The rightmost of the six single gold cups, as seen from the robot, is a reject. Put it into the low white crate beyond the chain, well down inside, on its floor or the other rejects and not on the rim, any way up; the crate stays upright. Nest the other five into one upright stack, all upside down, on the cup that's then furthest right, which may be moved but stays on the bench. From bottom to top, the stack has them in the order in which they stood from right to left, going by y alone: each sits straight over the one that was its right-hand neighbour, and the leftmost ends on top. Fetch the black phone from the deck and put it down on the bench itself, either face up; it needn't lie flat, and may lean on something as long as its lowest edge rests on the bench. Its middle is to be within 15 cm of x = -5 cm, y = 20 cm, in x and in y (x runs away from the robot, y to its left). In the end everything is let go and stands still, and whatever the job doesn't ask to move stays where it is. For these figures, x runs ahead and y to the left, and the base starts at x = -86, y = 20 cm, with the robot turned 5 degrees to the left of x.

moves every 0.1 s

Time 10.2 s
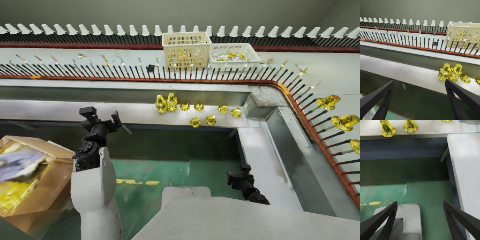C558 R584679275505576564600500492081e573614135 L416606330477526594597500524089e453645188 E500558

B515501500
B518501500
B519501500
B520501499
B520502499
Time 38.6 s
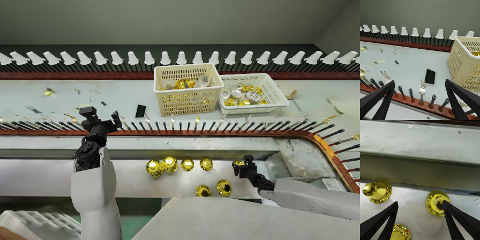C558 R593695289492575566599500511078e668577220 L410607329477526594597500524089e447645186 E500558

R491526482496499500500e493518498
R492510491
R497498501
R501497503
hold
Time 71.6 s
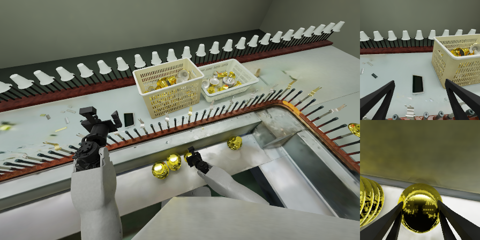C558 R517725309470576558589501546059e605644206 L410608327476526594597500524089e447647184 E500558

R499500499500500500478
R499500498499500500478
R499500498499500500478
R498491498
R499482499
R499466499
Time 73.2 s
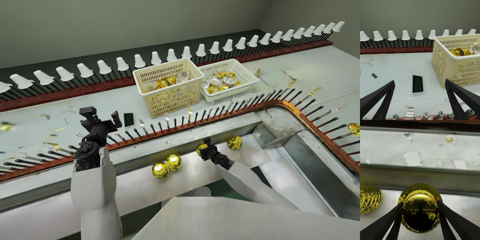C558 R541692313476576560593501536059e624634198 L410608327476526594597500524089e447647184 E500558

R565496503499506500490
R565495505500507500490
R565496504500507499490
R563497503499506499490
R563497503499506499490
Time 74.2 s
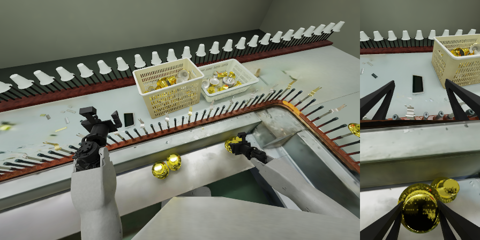C558 R591688319488576564598500518059e645615192 L410608327476526594597500524089e447647184 E500558

R502500498
hold
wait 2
R507500505
R514501511
R527503522
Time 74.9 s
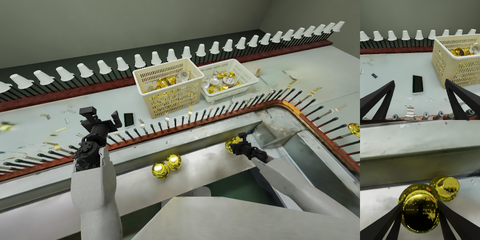C558 R593690319487577563598502518059e645615192 L410608327476526594597500524089e447647184 E500558

R536501532
R539500535
R537500533
R526505524
R519511517
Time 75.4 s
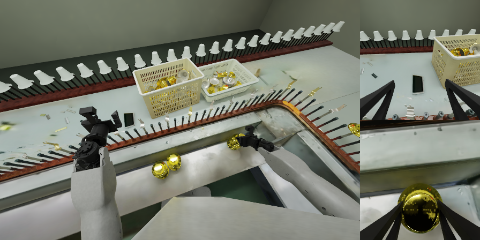C558 R610693334488576563598501518059e647615202 L410608327476526594597500524089e447647184 E500558

R507517508
R503520504
R499520502
R498519502e487512501
R500517503e488511501
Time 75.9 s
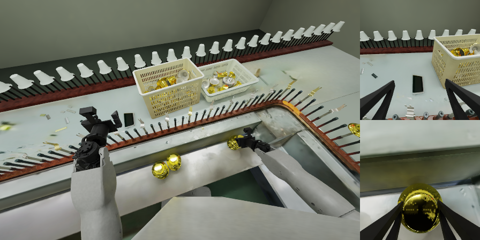C558 R611703335488577563598500518059e644618204 L410608327476526594597500524089e447647184 E500558

R498517501
R498508502501500501523
R499501502501500500523
R500499502500500500520
R500498502
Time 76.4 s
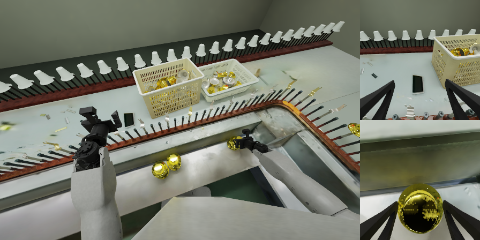C558 R611707335488576563598501518078e641621204 L410608327476526594597500524089e447647184 E500558

R500490499
R500483496
R500472491
R505465488
R508465484
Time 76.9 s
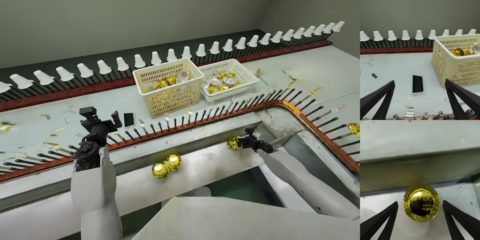C558 R611696332487576564598502517078e646616200 L410608327476526594597500524089e447647184 E500558

R510469481
R512477477
R513482477
R513485479e511478482
R513486481e510480483
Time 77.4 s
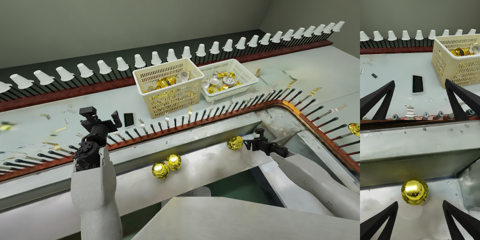C558 R619684324488576564599501517078e654604192 L410608327476526594597500524089e447647184 E500558

R509489483
R506493484
R503496491
R500497497
R499497500
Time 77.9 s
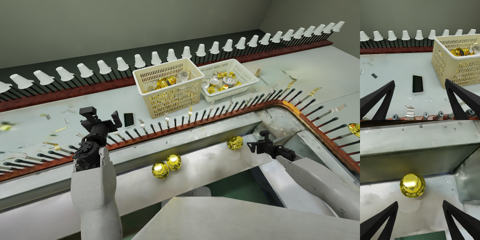C558 R621683319488577563598501517078e656600189 L410608327476526594597500524089e447647185 E500558

R499498500
R499498500
R499498501
R499498500
R500498501
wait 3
L497499508498500500500
L493499516495501499500
L491496522494501499500
L492491524495501499500
L492493521495501499500e465496526
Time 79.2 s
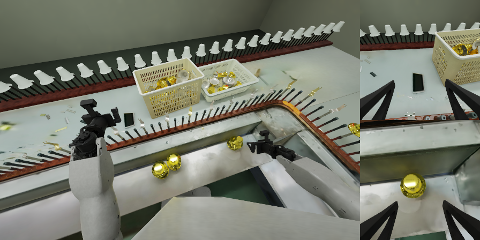C558 R621682320488577563598501518078e656599189 L407609335478535591597500523089e440648195 E500558

L493495518495501499500e444488513
L493496516495502501500
L492498515494502501500e429476506
L492499516494501501500e434474509
L491497517494501501500e439473513
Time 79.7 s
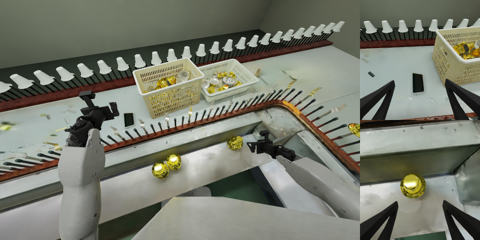C558 R621682320488577563598501518078e656599189 L405609341480543588598500522089e417641200 E500558

L491497519493501500500e444472517
L490495520494501500500e449472520
L490493521494502501500e453471523
L489493521494501501500
L489495521493501500500
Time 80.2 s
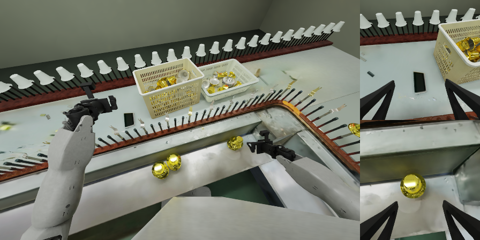C558 R621682320488577563598501518078e656599189 L401609349482552584598501520089e397631208 E500558

L490496523493501499500e461467525
L489499523492502499500e459462525
L484497524492501500500
L484498525491500499500
L487501525491500498500e471462530
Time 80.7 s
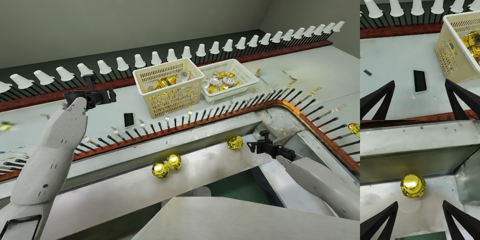C558 R621682320488577563598501518078e656599189 L398613360487567574598499518089e382616222 E500558

L490506522490501497500e472460526
L484502521491499499500
L485502520492499499500
L490505518493500497500e485470522
L493512514492500497500e485469519
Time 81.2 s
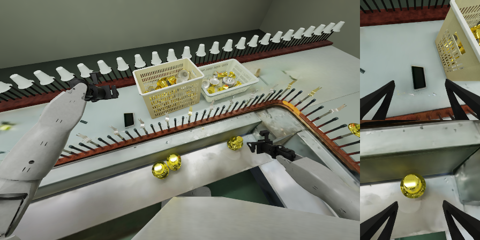C558 R621682320488577563598501518078e656599189 L395619368492578562599497517089e374603232 E500558

L487508513492498498500
L488508513493498498500
L495510512493499496500e494478518
L496515509492499497500e493476517
L492515508492499497500
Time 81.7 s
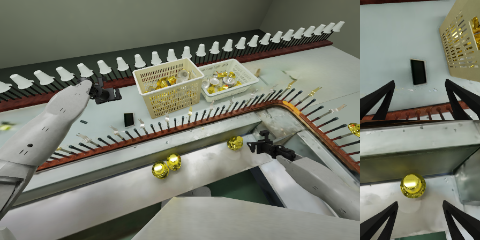C558 R621682320488577563598501518078e656599189 L393633371496588547598495519089e370594241 E500558

L491512510494498497500
L494514509494498496500
L498519505493499496500e498483515
L498520504493499496500e498482515
L494513506494498497500
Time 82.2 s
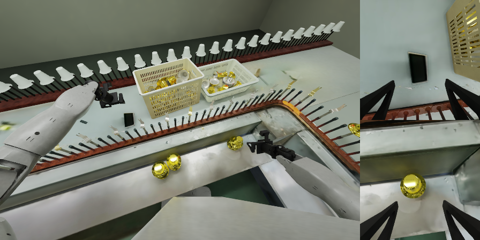C558 R621682320488577563598501518078e656599189 L392646372501594534597491521089e370588248 E500558

L492509508495497497500
L497511507495498497500
L500515505495499497500
L501513505495500497500
L500512505495499497500e502484517
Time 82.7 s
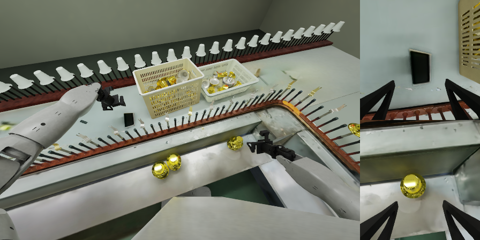C558 R621682320488577563598501518078e656599189 L390655373504597525596489525089e371584254 E500558

L499509508496499497500
L498506510497499497500
L500508509497499497500
L501509507496499497500
L501511507496499497500
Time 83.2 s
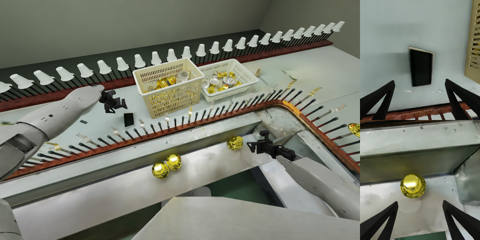C558 R621682320488577563598501518078e656599189 L389664373509598516595487528089e373578261 E500558

L501511508496499498500
L501511510497500498500
L503514509497500498500
L503517508497500498500
L504519508497500498500
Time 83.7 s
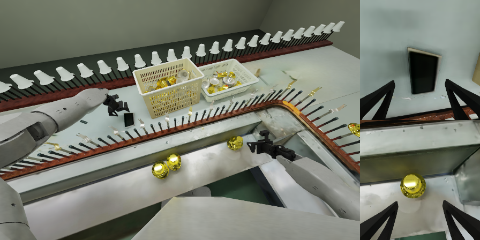C558 R621682320488577563598501518078e656599189 L389676373513599507594485530089e378574272 E500558

L503519505497501499500
L504513507498501499500
L504504507
L503497506
L502496504
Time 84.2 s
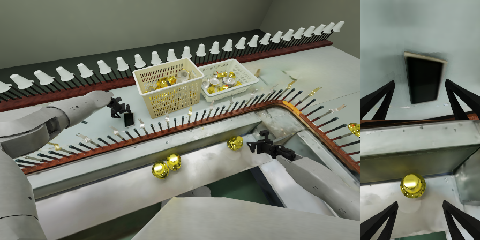C558 R621682320488577563598501518078e656599189 L390682374514599504594486530089e383574279 E500558

L500497502
L500498501
L500498500
L501498500
L500498501
L500498501
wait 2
L502502500
L504506500
L503510499
L504513500
L504514498
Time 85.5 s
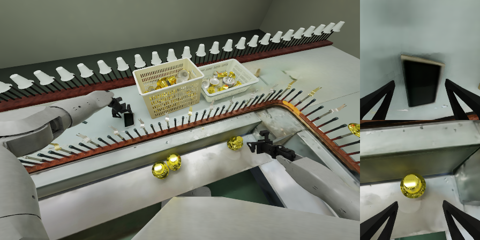C558 R621682320488577563598501518078e656599189 L391683376515599505594484530089e385575280 E500558

L504511498e505512499
L507506500e504511498
L509505500
L508506497499501502500
L510504499
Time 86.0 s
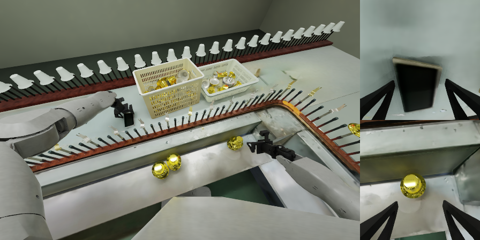C558 R621682320488577563598501518079e656599189 L394686377514599505594485530089e387578280 E500558

L510502500499502502500
L509503501498502504500
L508503501498503506500
L509504501498503507500e508510502
L507504500498502507500e508513500
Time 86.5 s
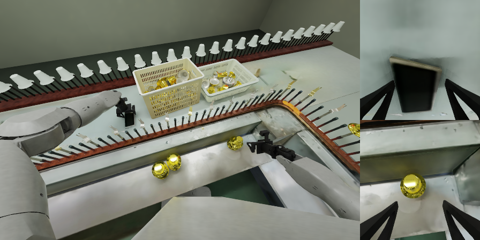C558 R621682320488577563598501518079e656599189 L397686378505600503596494527089e389579282 E500558

L506507499498501507500
L502511492497501505500
L503507495
L503503497
L502503497
L501503497
L501503497
L501503497
L502503497
L501502497
L501502497
L501502498
L501502498
L501502498
L501502498
L501502498
L501502498
L501502498
L501502498
L497497496500499497500
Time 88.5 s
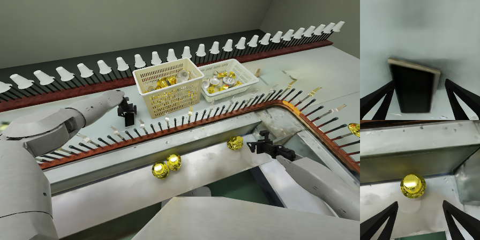C558 R621682320488577563598501518079e656599189 L397687378499600501596501526089e390581282 E500558

L493492495501498495500
L490487494502498492500
L483482494502497492500
L480480497502498494500
L481479501502498496500
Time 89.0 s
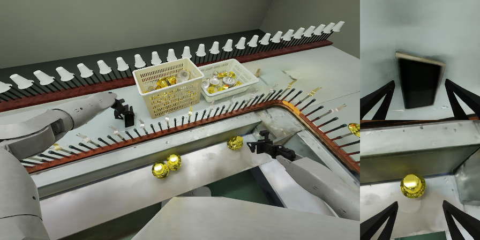C558 R621682320488577563598501518079e656599189 L393686372513599502594487530089e384577278 E500558

L489481506
L495482511
L500486511
L500490507
L499491507
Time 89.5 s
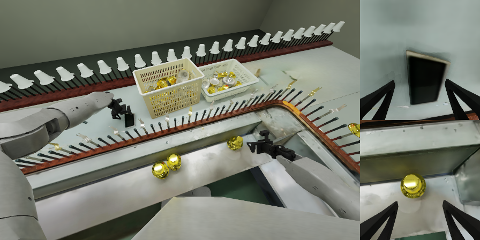C558 R621682320488577563598501518079e656599189 L391684372515599503594485531089e383574278 E500558

L499490507
L498492505
L499495503
L499498501
hold
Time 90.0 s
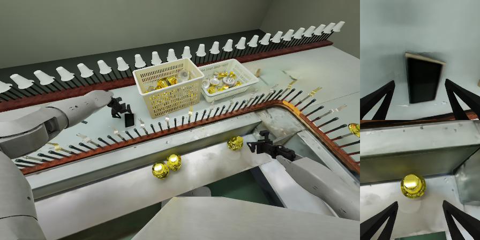C558 R621682320488577563598501518079e656599189 L391682374515599504594485531089e383573278 E500558

hold
L503503498500502500500
L505507497500504500500
L504511498500503500500
L503512499
L503513498e505513499
